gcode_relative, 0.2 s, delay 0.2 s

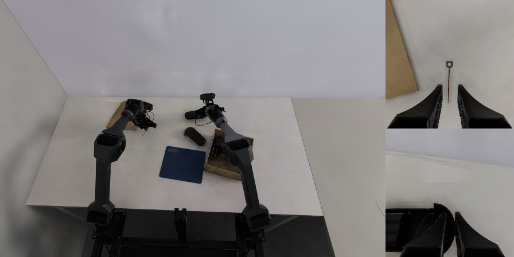R 614 -125 51, 65 10 -75, 16 -99 1, 10. L 485 221 41, 9 -3 -100, -34 -94 0, 19. Camera -166 -36 1053, 54 -1 -84, 2 -100 2

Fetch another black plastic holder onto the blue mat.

T1 G91 G1 X-7.5 Y2.1 Z19.3 A0.1 B0.1 C0.0 S0.0
T2 G91 G1 X0.0 Y0.0 Z0.0 A0.0 B0.0 C0.0 S18.8
